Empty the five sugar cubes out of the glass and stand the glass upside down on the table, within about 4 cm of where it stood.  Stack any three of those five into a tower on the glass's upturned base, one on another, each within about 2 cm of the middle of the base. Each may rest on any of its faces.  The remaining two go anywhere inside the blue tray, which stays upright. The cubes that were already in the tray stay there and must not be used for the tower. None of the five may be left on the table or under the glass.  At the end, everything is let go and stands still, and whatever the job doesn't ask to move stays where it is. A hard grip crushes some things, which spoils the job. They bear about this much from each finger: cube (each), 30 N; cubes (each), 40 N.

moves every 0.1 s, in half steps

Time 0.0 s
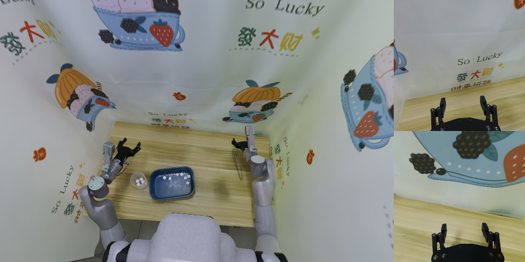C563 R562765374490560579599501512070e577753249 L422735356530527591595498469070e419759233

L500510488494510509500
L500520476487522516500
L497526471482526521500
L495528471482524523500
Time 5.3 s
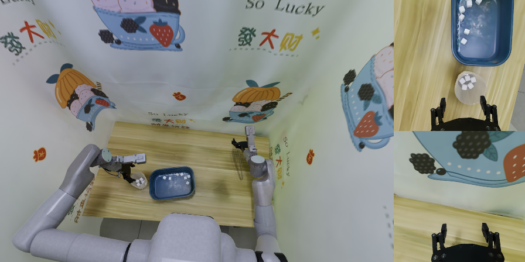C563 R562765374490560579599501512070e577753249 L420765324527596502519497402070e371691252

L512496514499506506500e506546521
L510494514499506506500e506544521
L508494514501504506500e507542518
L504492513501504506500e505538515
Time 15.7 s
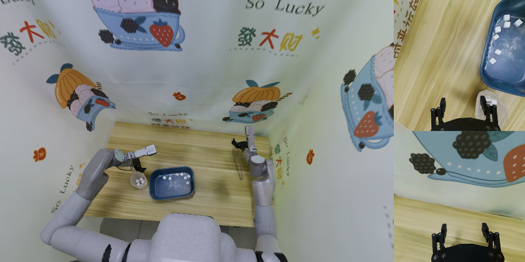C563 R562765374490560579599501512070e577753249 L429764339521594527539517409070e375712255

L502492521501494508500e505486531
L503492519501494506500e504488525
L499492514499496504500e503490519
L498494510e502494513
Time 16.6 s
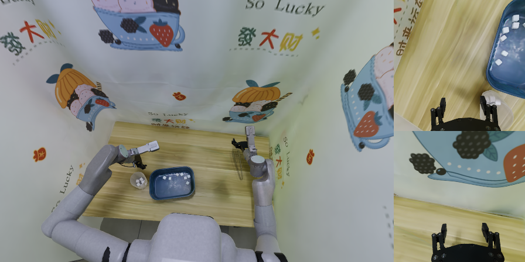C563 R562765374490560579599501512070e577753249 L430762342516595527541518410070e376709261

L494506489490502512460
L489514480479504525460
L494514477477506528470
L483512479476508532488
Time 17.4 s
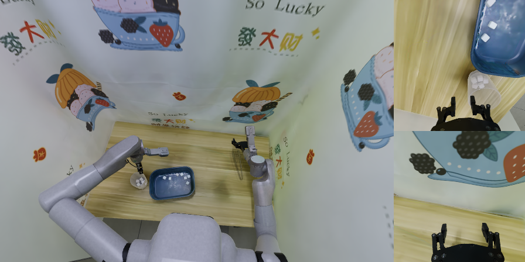C563 R562765374490560579599501512070e577753249 L426769334485599499530504405030e384686280

L488504490486504520500
L492510486485506518500
L493504493490504512500
L495504493492502511500
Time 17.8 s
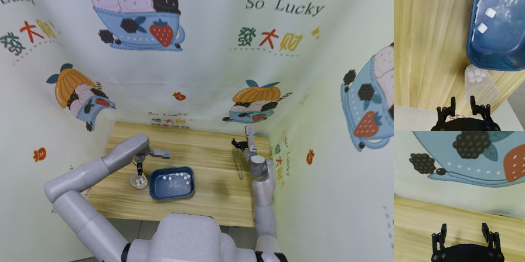C563 R562765374490560579599501512070e577753249 L424770331475596491527498404030e390680286

L496504491492502511500
L496506489490502512500
L496506489490502512500e538470527
L496506491490502510500
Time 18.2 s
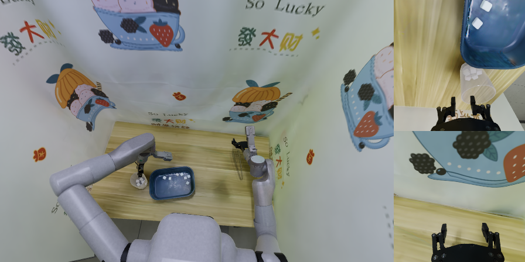C563 R562765374490560579599501512070e577753249 L423772329467593485526493404030e395676290

L494500499497502508500
hold
hold
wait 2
L493516495
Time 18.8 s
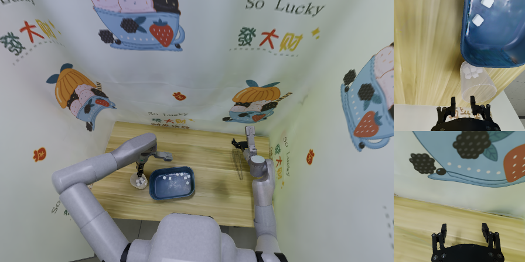C563 R562765374490560579599501512070e577753249 L423772329465592484526493404030e397675291

L487528494
L485532491
L493520495e504494503
L492516497e508486503
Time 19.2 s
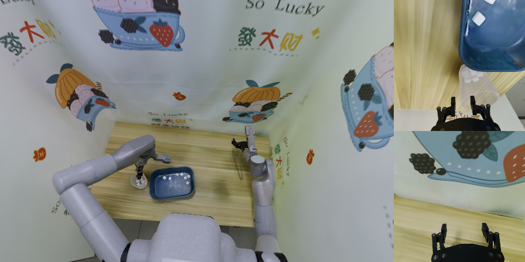C563 R562765374490560579599501512070e577753249 L421777327466593484526493404030e396676291

L490512500
L490514498
L494514497
L494514497
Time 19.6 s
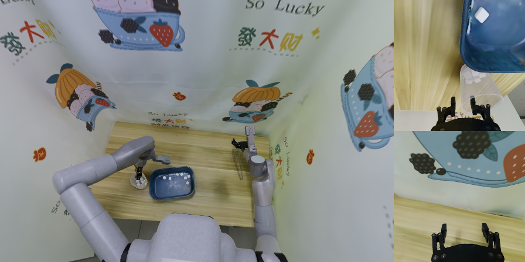C563 R562765374490560579599501512070e577753249 L419779327465592484526493404030e396676291

L494514497e504496503
L494514497e504494503
L494506501
L498502502500500500469
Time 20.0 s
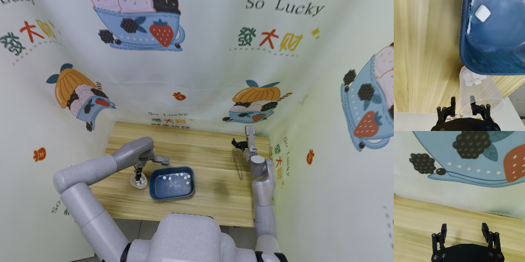C563 R562765374490560579599501512070e577753249 L418781327465592484526493404025e397676292

L500500502500500500469
L500500502500500500480
L500500502500500500495
L500500502500500500495
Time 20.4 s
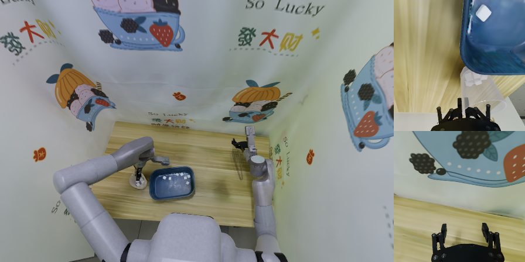C563 R562765374490560579599501512070e577753249 L418781327465592484526493404005e396676291

L500500500500500500495
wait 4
L496490513502498490495
L489478527506494481495
L480478543511490473495
L479484551512488468495
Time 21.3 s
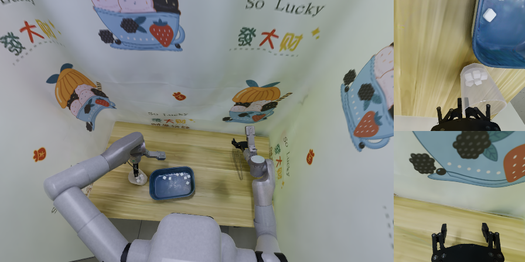C563 R562765374490560579599501512070e577753249 L416779332480597487528493404005e391676286

L481490551512486466495
L483492550512486466495
L490496543514488466495
L495498540514488468495
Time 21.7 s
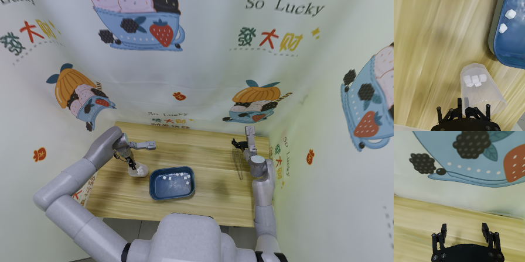C563 R562765374490560579599501512070e577753249 L415777342505600495534493406005e384680279

L502500535514488468495
L504502533516488466495
L507504528516488466495
L510506524514488468495
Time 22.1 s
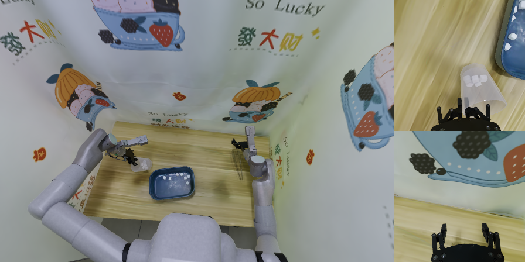C563 R562765374490560579599501512070e577753249 L417778348529596507539495408005e379685273

L516508523516488468495
L517510521516488468495
L520514514516488468495
L522516514517488471495
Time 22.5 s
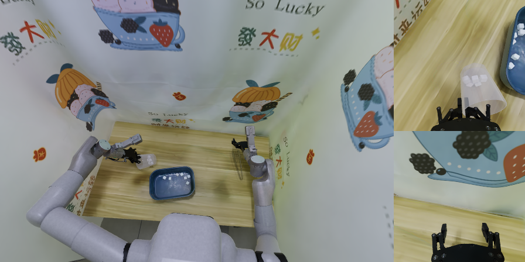C563 R562765374490560579599501512070e577753249 L421779352548585521545496411005e377689269

L527518511517488471495
L529520507517490471495
L530522503517490471495
L530524503519488471495
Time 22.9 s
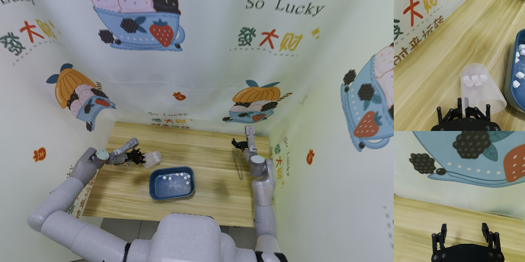C563 R562765374490560579599501512070e577753249 L428782355563569536551498414005e376693266

L516518499511492484495
L513518496509496485495
L520512504513494482495
L518518501511494484495
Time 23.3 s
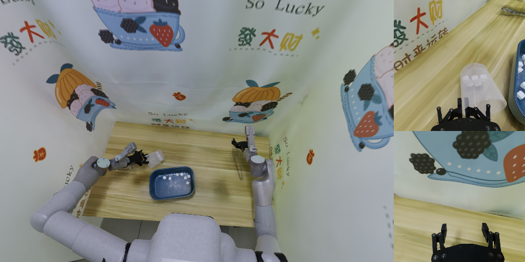C563 R562765374490560579599501512070e577753249 L432785355569557545555499417005e376696266

L513514498506496491495
L510510500505496493495
L510506502508496491495
L512508500506498491495
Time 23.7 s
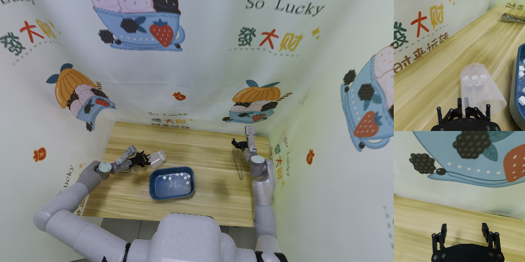C563 R562765374490560579599501512070e577753249 L434787355571550549557499418005e376699267

L510510500506498491495
L512510502508496491495e504522501
L508508501505496493495e502520498
L504504501503498494495
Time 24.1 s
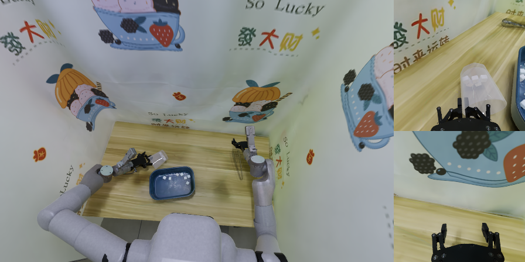C563 R562765374490560579599501512070e577753249 L435789355573545552559499419005e377702267

hold
L502498502
L504496503
L504494503
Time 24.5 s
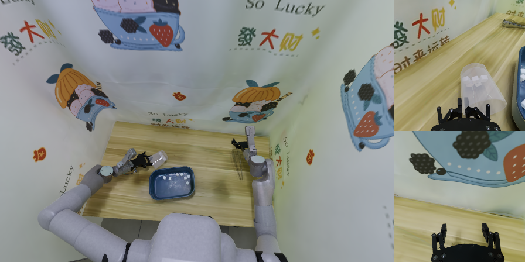C563 R562765374490560579599501512070e577753249 L435789355573544552559499419005e377702267

L502496502
hold
hold
L500504500
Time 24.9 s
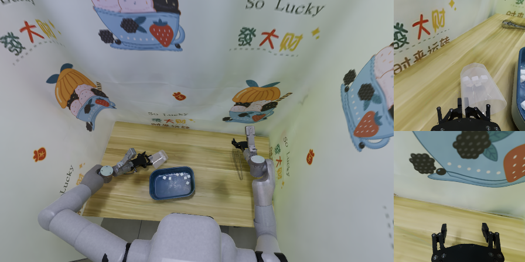C563 R562765374490560579599501512070e577753249 L436789356573544553559499419005e377702268

L500510500
L500514498
L498516498
L498516500
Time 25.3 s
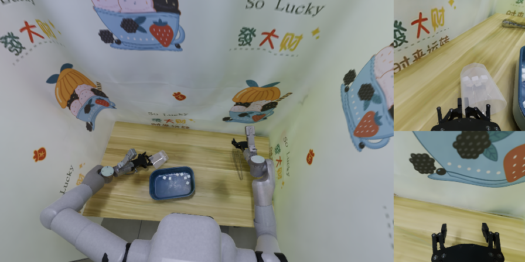C563 R562765374490560579599501512070e577753249 L436790356573543553559499419005e378703268

L498516500
L500500500500500500495
L500500500
hold
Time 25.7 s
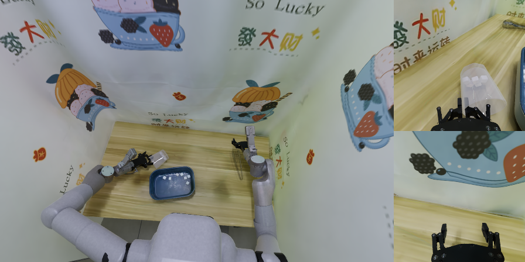C563 R562765374490560579599501512070e577753249 L436790356573543553559499419005e378704269

hold
hold
L500502500500500500525
L500502500500500500525
L498502498500500500521
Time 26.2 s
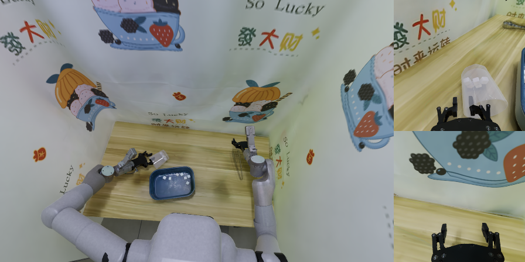C563 R562765374490560579599501512070e577753249 L436790357573542553559500419025e378704269

L498504498500500500506
L498504498
hold
hold
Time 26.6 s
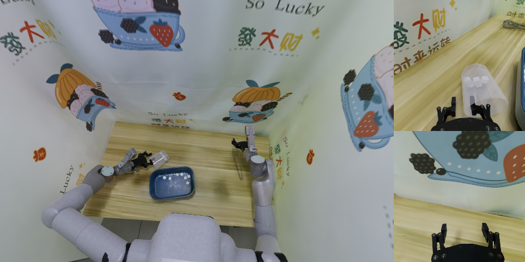C563 R562765374490560579599501512070e577753249 L436790357573542553559500419028e378704268

L480488484
L461478471
L456462474492498513540
L467450480484498522540
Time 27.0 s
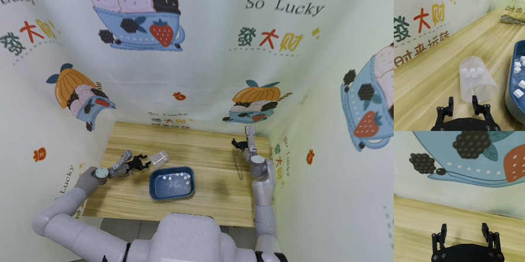C563 R562765374490560579599501512070e577753249 L430787351571550550559498419048e375699262

L486432498483498525530
L497434506481498529512
L510438512481500529500
L514444513483500529500
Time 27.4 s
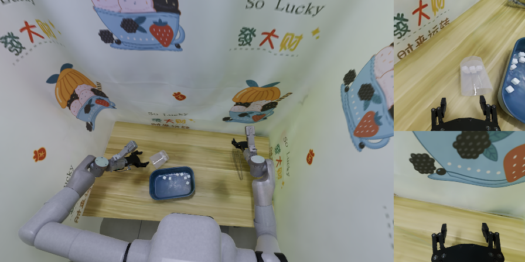C563 R562765374490560579599501512070e577753249 L428778350556572541561498420068e372693257

L520458514481500529500
L528468515481500529500
L537482519480502531500
L543492522480502531500
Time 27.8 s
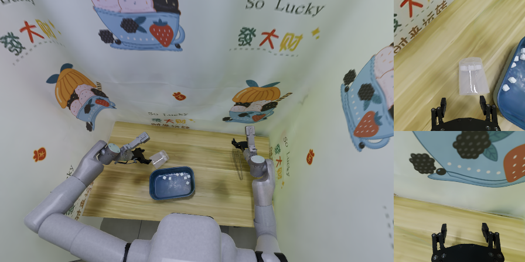C563 R562765374490560579599501512070e577753249 L433774352538588527562498421068e376690267

L548502525478500531500
L550508525478500533500
L552510526478502533500
L550510525478500531500
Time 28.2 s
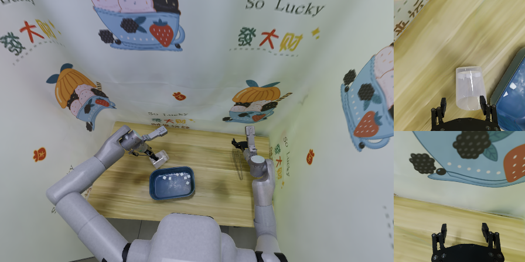C563 R562765374490560579599501512070e577753249 L442776356517598511563498422068e389688286

L548512525478500531500
L549512523478500533500
L529506517488500520500
L523504516489500516500
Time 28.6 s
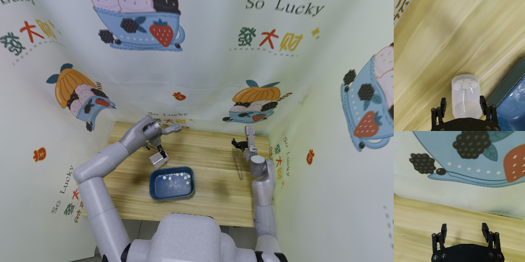C563 R562765374490560579599501512070e577753249 L450779359500600498563498423068e409685301

L520508514486498520500e602468543
L527506517488502522500
L511502516493502515500
L508502514496500511500
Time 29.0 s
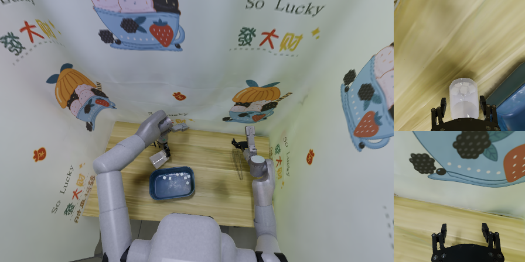C563 R562765374490560579599501512070e577753249 L454780360489599490564499423068e426682307

L508502510494498511500
L513504506494500511500
L509504508496500511500
L509504508494500509500
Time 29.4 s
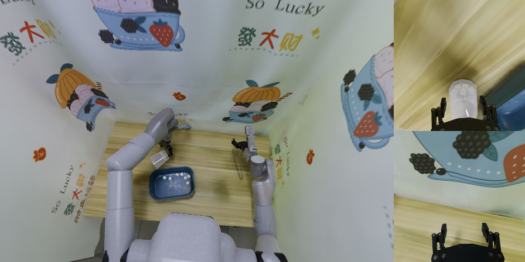C563 R562765374490560579599501512070e577753249 L456780361483597485564499423068e436683309

L509506508494500509500
L504504509496500509500
L501504504
L497502504
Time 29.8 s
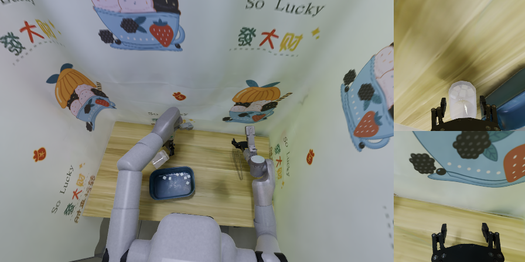C563 R562765374490560579599501512070e577753249 L458781362479596482564500423068e444686309

hold
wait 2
L493518495
L490532488500498500500
L493534481
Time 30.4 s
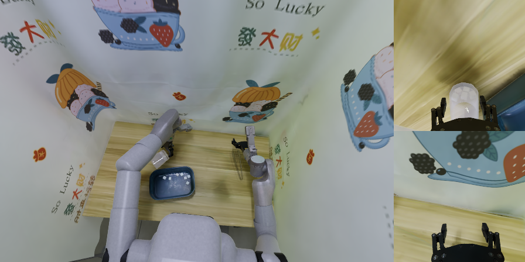C563 R562765374490560579599501512070e577753249 L456785361478596483565501424068e442687309

L494528487
L497524491
L497522491
L499516494
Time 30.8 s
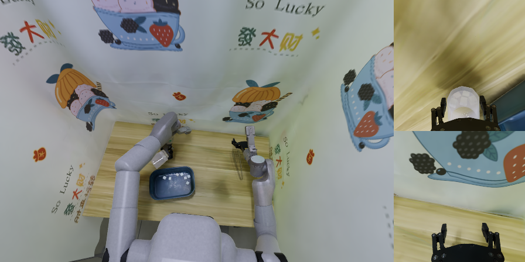C563 R562765374490560579599501512070e577753249 L455789360478596482565500424068e440690309

L499512496
L499512496
L498514498
L499514496
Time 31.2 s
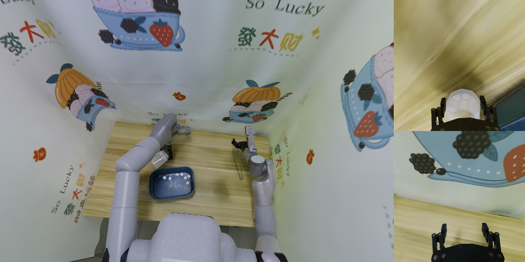C563 R562765374490560579599501512070e577753249 L454792359478596482565500424068e440691309

L500510498e488512500
L500504498500500498460e490508500
L505504497500498498460
L503502496500500500460
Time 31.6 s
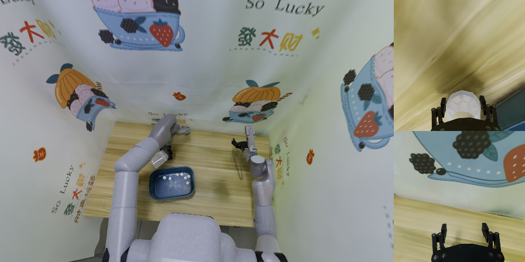C563 R562765374490560579599501512070e577753249 L454792360479596483565501424068e439692309

L503502496498500500460
L503502496498500500460
L503502496
L503502496
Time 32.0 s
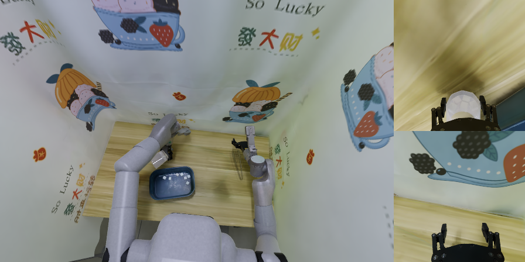C563 R562765374490560579599501512070e577753249 L454792359479596482565501424068e439692309

L503502496
hold
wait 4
L484490509503500494490
L467480523506500489490
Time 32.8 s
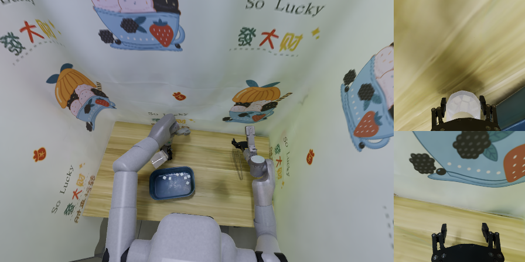C563 R562765374490560579599501512070e577753249 L453792360481597483565500424068e436691309

L447474537511498486490
L441474544515498486490
L442474540517498483490
L447472533518498479490
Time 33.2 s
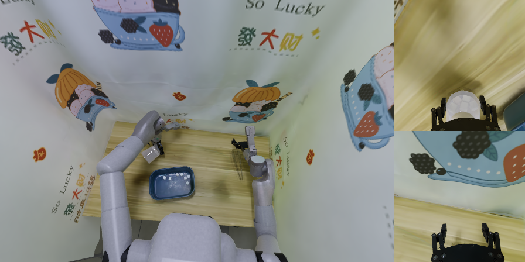C563 R562765374490560579599501512070e577753249 L442788368492599493565500424068e423688306

L462470518521498475490
L477472504521498475490
L489472492519500475490
L490472490521500475490
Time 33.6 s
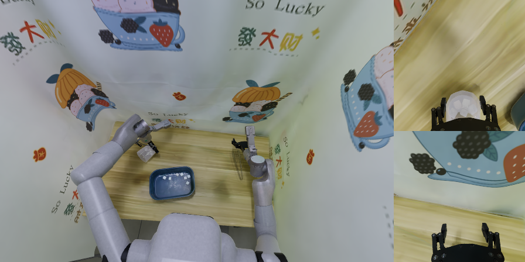C563 R562765374490560579599501512070e577753249 L437784368508599508565501424068e404685298

L488472490521500475490
L486474487519500475490
L487474492521498475490
L489472494521498473490
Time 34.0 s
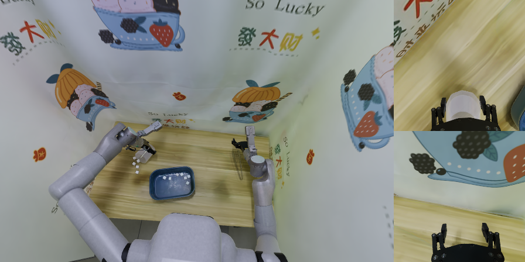C563 R562765374490560579599501512070e577753249 L435779366525594522565501424068e389686286

L494468497524496470490
L498468502526494470490
L500468500526494470490
L498470498528496468490
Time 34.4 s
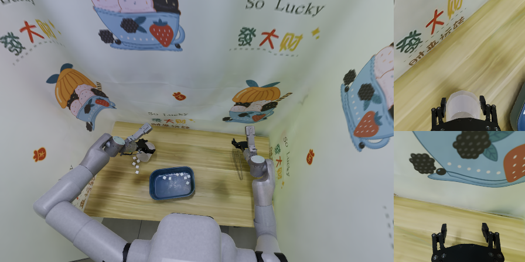C563 R562765374490560579599501512070e577753249 L435773366543581540567501426068e379689273

L494472491528496468490
L489476482526494470490
L485478471525494472490
L480482464527494472490
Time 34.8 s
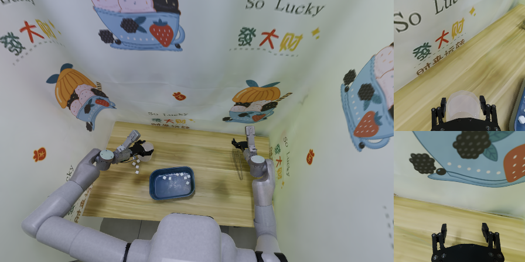C563 R562765374490560579599501512070e577753249 L433768363557560556570501428068e373691259

L471492446525492472490
L467498433525492472490
L476504453515494484490
L478510453510496490490
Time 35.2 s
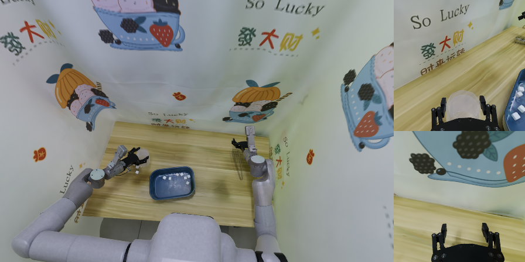C563 R562765374490560579599501512070e577753249 L429767353562542566573501432068e370692247

L482502444515498484490
L476510441511496486490
L481516438510496490490
L483512434512496490490
